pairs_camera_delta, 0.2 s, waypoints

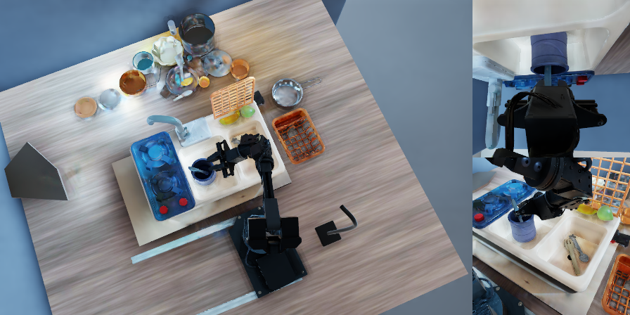R -62 17 1045, -78 34 52, 23 94 -27, 22. Camera 1131, -1 -25 -97

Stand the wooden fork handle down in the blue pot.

position x=+17 y=-11 z=+0 rotation rx=+2.0 ry=+9.1 rz=+3.4 grip=+1
